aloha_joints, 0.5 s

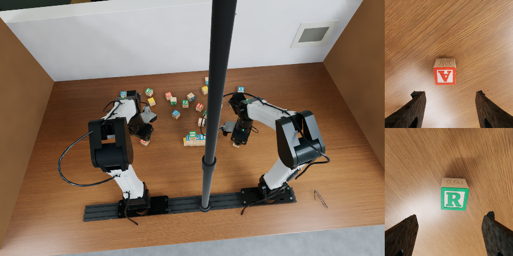R joints 15 92 54 -52 0 -48, 252 -181 69, 0 0 -100, 89 -46 0, 56. L joints 1 100 65 -55 0 34, 300 252 73, -1 -1 -100, -54 -84 1, 55. Camera -172 47 920, 51 -2 -86, -8 -100 -2
[0.013, 1.748, 1.139, -0.966, 0.006, 0.595, 0.55, 0.261, 1.613, 0.947, -0.906, 0.002, -0.840, 0.55]

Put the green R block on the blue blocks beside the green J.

[0.013, 1.748, 1.139, -0.966, 0.006, 0.595, 0.55, 0.253, 1.645, 0.910, -0.834, -0.004, -0.801, 0.55]
